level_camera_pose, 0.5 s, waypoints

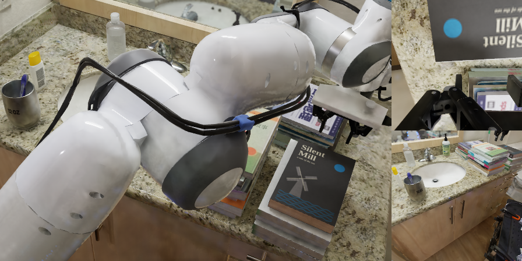R 374 655 713, 4 100 7, -86 0 51, 60. Camera 813, 6 68 73, 100 -8 0
R594664428504600507414500551060

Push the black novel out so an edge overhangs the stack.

R594670432505599509412500548060
